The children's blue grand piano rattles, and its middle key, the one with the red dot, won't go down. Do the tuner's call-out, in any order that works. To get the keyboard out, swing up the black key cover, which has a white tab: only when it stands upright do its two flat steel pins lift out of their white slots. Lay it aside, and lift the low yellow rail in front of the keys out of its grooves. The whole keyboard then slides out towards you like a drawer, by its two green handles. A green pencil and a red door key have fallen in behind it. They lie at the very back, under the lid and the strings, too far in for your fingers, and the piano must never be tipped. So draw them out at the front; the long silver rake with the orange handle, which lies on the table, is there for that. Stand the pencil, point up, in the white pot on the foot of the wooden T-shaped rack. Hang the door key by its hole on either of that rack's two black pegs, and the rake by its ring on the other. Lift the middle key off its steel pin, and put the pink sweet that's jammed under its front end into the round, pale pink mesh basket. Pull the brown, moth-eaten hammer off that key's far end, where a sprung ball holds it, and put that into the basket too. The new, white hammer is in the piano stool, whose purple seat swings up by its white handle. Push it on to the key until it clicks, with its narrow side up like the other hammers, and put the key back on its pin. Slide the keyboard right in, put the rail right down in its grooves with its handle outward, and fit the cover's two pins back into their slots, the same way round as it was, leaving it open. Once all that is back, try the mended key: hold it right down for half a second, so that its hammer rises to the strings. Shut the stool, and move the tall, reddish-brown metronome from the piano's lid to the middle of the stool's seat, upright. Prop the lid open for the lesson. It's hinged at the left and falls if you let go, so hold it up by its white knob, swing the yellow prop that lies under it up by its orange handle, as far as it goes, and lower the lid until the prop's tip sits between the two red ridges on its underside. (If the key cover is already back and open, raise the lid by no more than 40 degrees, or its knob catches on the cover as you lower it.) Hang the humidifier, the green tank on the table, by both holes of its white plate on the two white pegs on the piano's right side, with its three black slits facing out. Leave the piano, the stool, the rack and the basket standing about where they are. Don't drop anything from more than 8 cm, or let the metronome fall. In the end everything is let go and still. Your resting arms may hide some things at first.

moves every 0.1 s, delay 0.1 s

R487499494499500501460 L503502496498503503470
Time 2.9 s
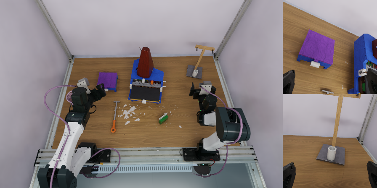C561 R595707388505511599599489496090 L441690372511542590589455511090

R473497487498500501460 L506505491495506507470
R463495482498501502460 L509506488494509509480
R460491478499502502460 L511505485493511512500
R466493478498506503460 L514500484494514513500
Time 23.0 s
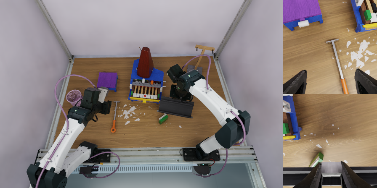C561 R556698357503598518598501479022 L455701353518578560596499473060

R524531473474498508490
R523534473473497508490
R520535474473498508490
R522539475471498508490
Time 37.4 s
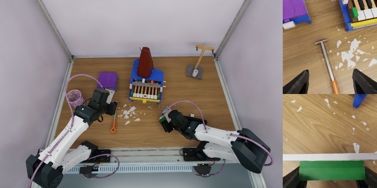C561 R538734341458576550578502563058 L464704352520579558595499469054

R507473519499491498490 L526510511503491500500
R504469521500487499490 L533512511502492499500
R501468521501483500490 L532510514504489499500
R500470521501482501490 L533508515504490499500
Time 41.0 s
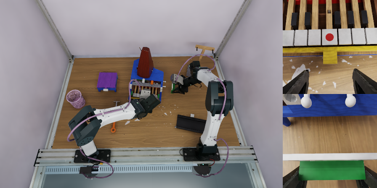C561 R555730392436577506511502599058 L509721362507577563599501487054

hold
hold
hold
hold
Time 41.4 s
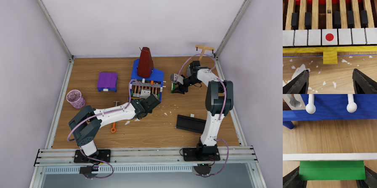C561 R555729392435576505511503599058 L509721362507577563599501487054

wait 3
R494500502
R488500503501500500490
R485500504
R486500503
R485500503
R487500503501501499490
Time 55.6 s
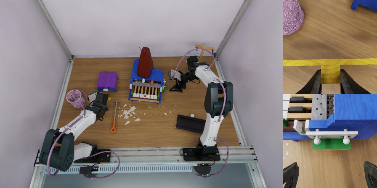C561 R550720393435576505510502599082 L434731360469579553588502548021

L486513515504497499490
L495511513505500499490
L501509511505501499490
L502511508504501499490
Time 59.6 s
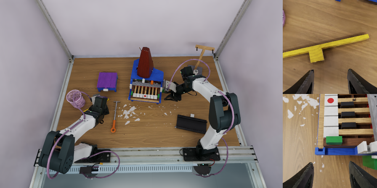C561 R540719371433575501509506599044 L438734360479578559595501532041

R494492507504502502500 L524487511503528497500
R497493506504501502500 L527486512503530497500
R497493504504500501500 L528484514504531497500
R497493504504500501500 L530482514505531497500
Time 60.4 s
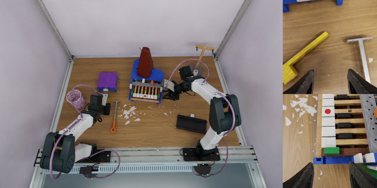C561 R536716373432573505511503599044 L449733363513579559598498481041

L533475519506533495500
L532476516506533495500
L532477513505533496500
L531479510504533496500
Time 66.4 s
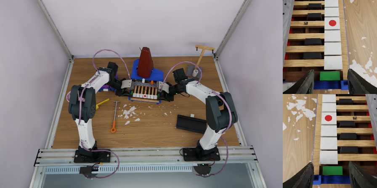C561 R529721373431572506510501600044 L491722377571570491488499401041

L500503500
L499502500
hold
L499502500
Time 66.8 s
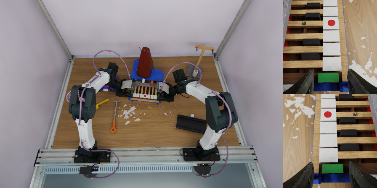C561 R530722373432573507511501599044 L491722376571570490488499401041

hold
hold
hold
hold
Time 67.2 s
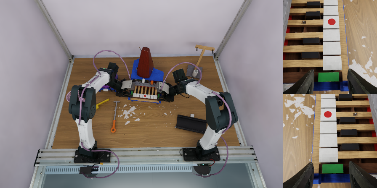C561 R530722373432573507511501599044 L491723376570570491488499401041

R499499492500500500488 L499500494500500500489
R498499486500500500488 L498500489500500500489
R497499479500500500492 L497500483499500500492
R497498475 L496500479
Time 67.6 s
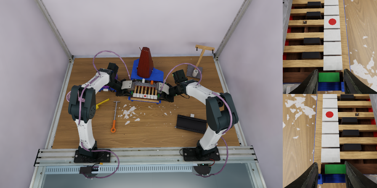C561 R529723372432573508511499599033 L491723376571570492488501401031

R496499472 L496500478
R496498471 L496500477
R497499476496499500500 L497499483
R498500477496499500500 L498499484
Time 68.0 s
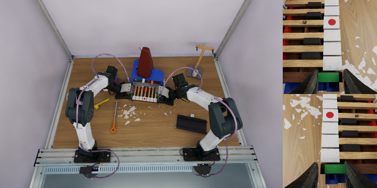C561 R529722367432573510511496599032 L490723371572569492488501401031

R498500478495499500500 L498499485
R498501476495499500500 L498500484
R497500477495499500500 L498500485
R498501481494499501500 L498499486
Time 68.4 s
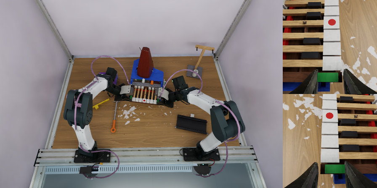C561 R528722364432573511512495599032 L490723369572569492488501401031

R499501484494499501500 L498499486
R499501485494498501500 L498500484
R499501486494498501500 L498499483
R499500488495498501500 L498499485
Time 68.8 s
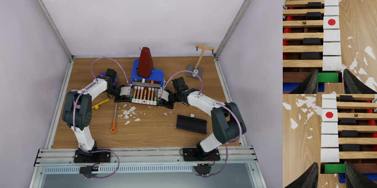C561 R528722362433573511512496599032 L490723366572570493488502401031

R499499489495498501500 L498499488497500501500
R499499491496498501500 L498499491497500501500
R499499493497499501500 L498499492497500501500
R499498494 L498499492497500501500
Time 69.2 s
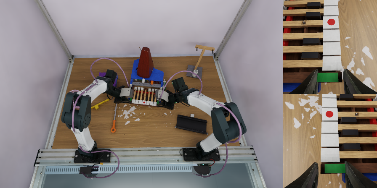C561 R528722361433573509512498599032 L490723365571570493488502401031

R499498495 L498499492497500501500
R499498495 L498499492
R499500498 L499499494
L499499496
R500502502 L500499498
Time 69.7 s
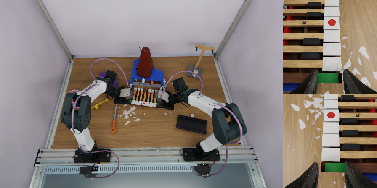C561 R528722359432573506510501599032 L489723363571570492488500401031

R500502502 L500499498
R500502503
R501502503
R501501504
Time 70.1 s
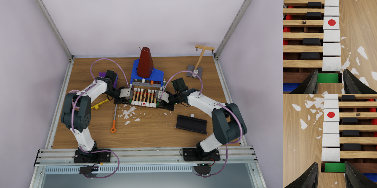C561 R528722358432573506510502599032 L489723363571570491488499401031

R501501504
R501501504
R501501504
R501500504502500500495 L500500501501500500495
R501501504502500500495 L500500501501500500495
R501501503501500500490 L500500501501500500490
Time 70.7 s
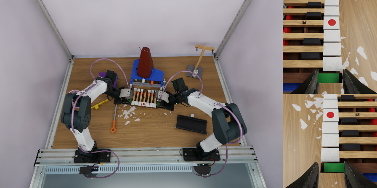C561 R528722358432573506510502599030 L489723362571570491488499401028

R501501503501500499490 L500500502501500500490
R501501503501500499490 L500500502501500500490
R501501502501500499490 L500500502501500500495
R500501502501500500495 L500500502501500500495
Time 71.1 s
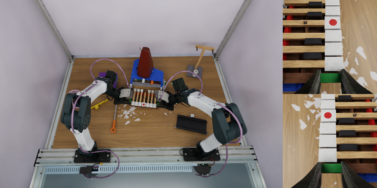C561 R528722359432573506510501599024 L489723362571570491488499401024

R501501502501500500495 L500500502501500500495
R500501502501500500495 L500500502501500500505
R500501502501500500505 L500500502
L500500502
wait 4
R499498495 L499498495
R498496489 L498496489
R498494483 L497493482
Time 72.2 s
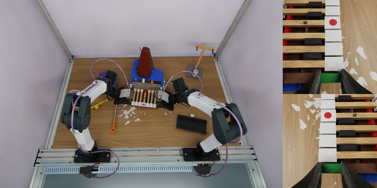C561 R528722359431573507510501599024 L489723362571570491488499401024

R497490476499500500500 L496490476
R496486468 L495487468
R495483465 L495484465
R495484458 L494486459
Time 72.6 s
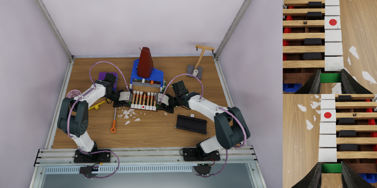C561 R527721354431572506509500600024 L488722357570571492488500401024

R494488453 L494490455
R497492463 L496494465
R497495464 L497497466
R497497465 L497500467
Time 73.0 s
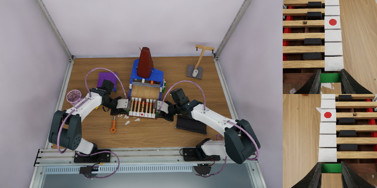C561 R525719340431572505508502600024 L486719343569572491489499401024

R498498470 L497501471
R499506479501503499500 L499510480
R501516489502503499500 L501519491
R501527494 L501530496
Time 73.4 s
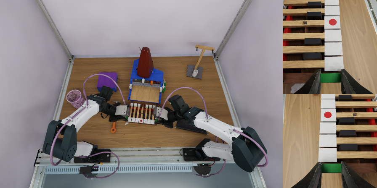C561 R524720332431572504508502600024 L485720335569572491489498401024

R502527498 L501531499
R501522502502502499500 L501525504
R501518504502502499500 L502521505
R501514503502502499500 L502517505
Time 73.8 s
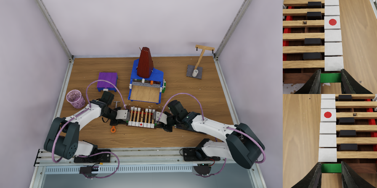C561 R524729329431572503508503600024 L485729332569572490489497401024

R502512503502502499500 L502515504
R502510503502502499500 L502513504502501498500
R502508503502502499500 L502511504502501498500
R502508503 L502511504
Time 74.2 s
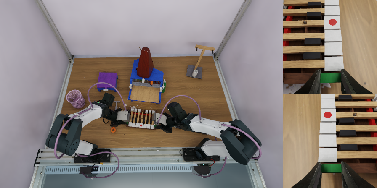C561 R524734329431572504508503600024 L485734332569572490489497401024

R502508503 L501511504
R502508503 L501511504
R502505503 L501508504
R502502502 L502505504
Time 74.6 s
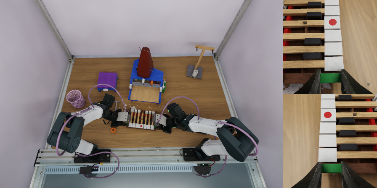C561 R524736329431572504508503600024 L485737332569572490489497401024

R502500502 L501503503
R502500502 L501503502
R502500501 L501503502
R502500501 L501503502
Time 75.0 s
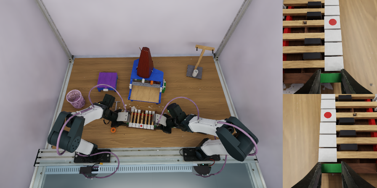C561 R524737330431572505509502600024 L485737333569572491488499401024

L501502501
hold
hold
hold
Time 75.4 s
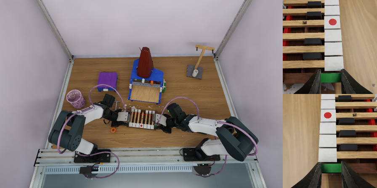C561 R524737330431572505509501600024 L485738333570571491488499401024

hold
hold
hold
R500500500500500500521 L500500499499500500520
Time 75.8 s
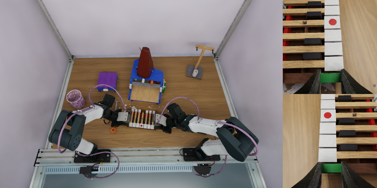C561 R524737330432573506510501600024 L486738333570571491487499401024

R500500500500500500521 L500500499499500500520
R500499499500500500516 L500500500499500500516
R499499498
R498498497
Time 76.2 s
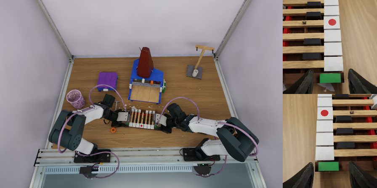C561 R525737331433574508511499599044 L486738333570571490487499401043

R498499498
R498499498
R498499498
R498499498
R498499498
R498499498
R499500499
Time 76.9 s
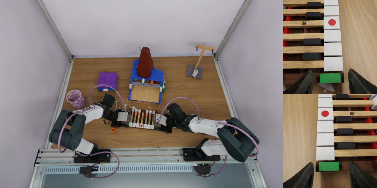C561 R525737331433573508511500599044 L486738333571570490487499401043

R499500499
hold
hold
hold
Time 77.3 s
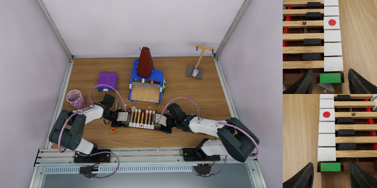C561 R524737330432573507510500599044 L486738333571570490487499401043

R508492499 L492492502
R516484498 L484484503
R523477497 L477476504
R527472498 L475469505503500499500
R515479500499505499495 L469474502504499498500
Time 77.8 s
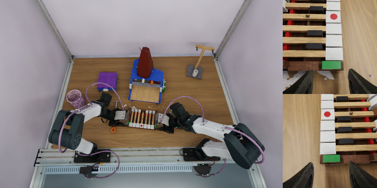C561 R528733329431572508512501599044 L481735335570571490490496401043

R502484503497511497495 L462482497503496498500
R495490505497512497490 L466490494502496498500
R492490512497519496490 L465492493502496498500
R492487520498525496490 L465493492502496498500
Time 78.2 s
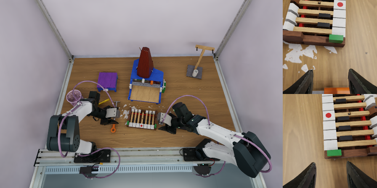C561 R530729328433574509517504598035 L469732337570572497498498400043

R492486521500523497490 L472494492502497498500
R491484524501526498490 L468494493502496498500
R492486525500529497492 L467495493502497498500
R493487523501525498500 L472495494502497499500
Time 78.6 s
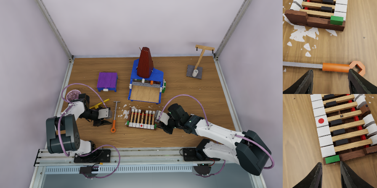C561 R527727329438577517534507594021 L459731336571571503506498400043

R491487525501527498500 L483495496
R492489527500530497500 L497495495502504500500
R489489527500533496500 L502495496502504500500
R488489528500535496500 L501495498501503500500
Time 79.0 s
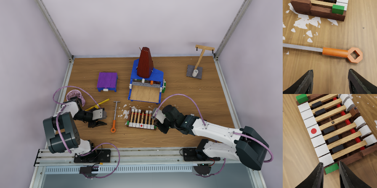C561 R523726332444579526551508585019 L453731335571570506510499400043

R490490529500537496500 L501496499
R493492529500538496500 L501496499
R494494528500538496500 L501497499
R494495527501538496500 L501498498
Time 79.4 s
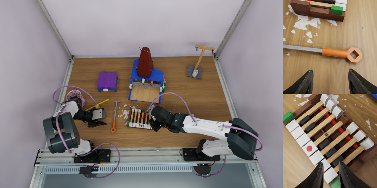C561 R517725335456583536573509568019 L453730335571570505508499400043

R495497526501537496500 L501499499
R495497525501537495500
R496499524501537495500
R497500523501536494500
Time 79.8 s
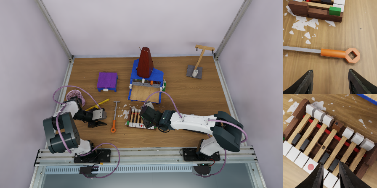C561 R512726340471586542590508543019 L453730334571570504507499400043

R499501521502534494500
R502502519502531494500
R504500517503527494500
R508498514504520494500
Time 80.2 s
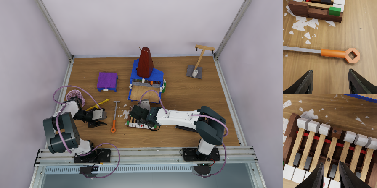C561 R507728343486589544598507517019 L453730334571570504507499400043

R508497513505517494500
R507497512505515494500
R504497513505515494500
R502498514505515494500
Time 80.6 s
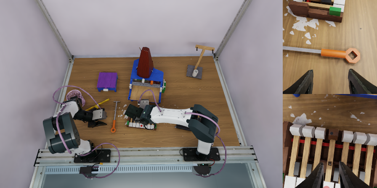C561 R506729344494590544600505502019 L453730335571570504507499400043

R504498513505514494500
R507496512505511494500
R509495510506507494500
R510493509506504494500
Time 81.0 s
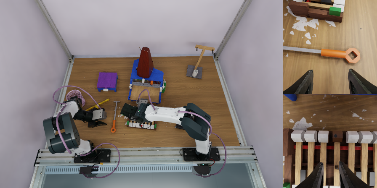C561 R504731345499590543600505492019 L453730335571570504507499400043

R509493510507503495500
R508493510507503495500
R507493510507502495500
R506493510506502496500
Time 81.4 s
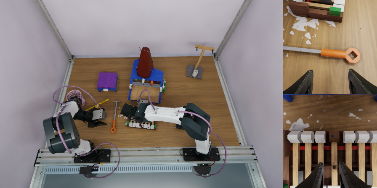C561 R505730346501590543599503490019 L453730335571570504507499400043

R504495508505501497500
R504497505503501497500
R503499503
R501500502
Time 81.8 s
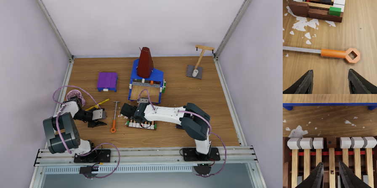C561 R506729348505588547599501489019 L453730335571570504507499400043

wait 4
R500506499
R500511499
R500514499499499501500
R502514498
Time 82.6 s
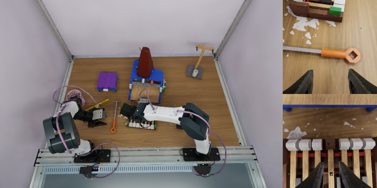C561 R506729348506588548599500488019 L453730335571570505507499400043

R502515498
R502516498
R502517498
R503518497
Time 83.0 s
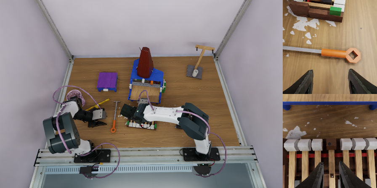C561 R506731348505588548599500488019 L453730335571570505507499400043

R503518497
R502514497
R502511497
R502509497
